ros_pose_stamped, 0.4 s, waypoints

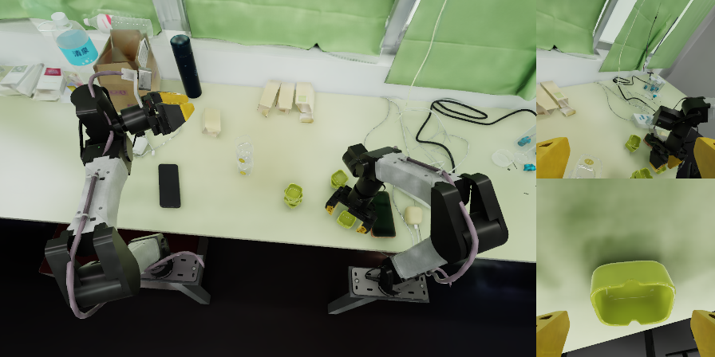R 166 -195 32, -26 15 -95, -54 -84 1, 79. L 297 233 334, 49 -87 0, -74 -42 52, 79. Camera -161 25 852, 48 1 -88, 7 -100 2
right_pose: {position: {x: 0.1658, y: -0.1949, z: 0.0323}, orientation: {x: -0.947, y: 0.281, z: 0.150, w: 0.037}}
right_gripper: {position: 0.0789}
left_pose: {position: {x: 0.2967, y: 0.2333, z: 0.3340}, orientation: {x: 0.685, y: -0.178, z: 0.492, w: 0.507}}
left_gripper: {position: 0.0787}

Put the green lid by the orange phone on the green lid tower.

right_pose: {position: {x: 0.1690, y: -0.1958, z: 0.0836}, orientation: {x: -0.954, y: 0.281, z: 0.100, w: 0.023}}
right_gripper: {position: 0.0794}
left_pose: {position: {x: 0.2967, y: 0.2333, z: 0.3340}, orientation: {x: 0.685, y: -0.178, z: 0.492, w: 0.506}}
left_gripper: {position: 0.0784}
